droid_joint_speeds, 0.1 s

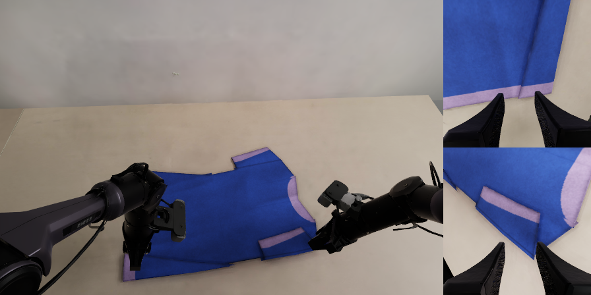R joints -14 97 -36 47 49 -82, 232 -206 45, -1 54 -84, 62 -66 -43, 37. L joints -32 102 -56 10 62 52, 238 205 53, -11 24 -96, -99 -6 10, 37. Camera 9 28 704, 60 -3 -80, -5 -100 0

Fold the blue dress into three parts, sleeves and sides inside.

[0.13, -0.26, -0.40, -0.36, 0.34, 0.50, 0.62, 0.09, -0.34, -0.27, 0.00, 0.28, 0.17, 0.62]
